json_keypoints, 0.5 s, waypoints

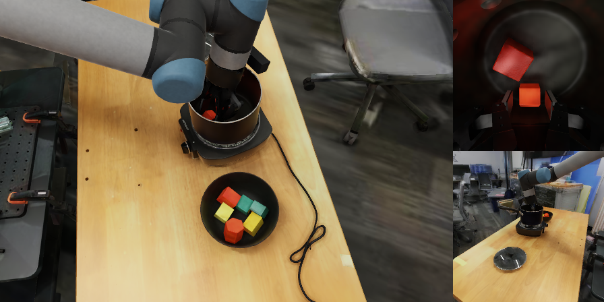R 621 44 124, -26 -17 -95, 55 -83 0, 44. Camera 621 -402 795, 3 45 -89, 100 -8 0
{"arm": {"points": [652.2, 63.5, 237.8, 603.6, 70.1, 123.8, 638.7, 17.1, 123.5]}}

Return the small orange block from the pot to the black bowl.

{"arm": {"points": [651.6, 62.8, 237.3, 613.8, 52.6, 123.3, 627.0, 32.7, 123.2]}}
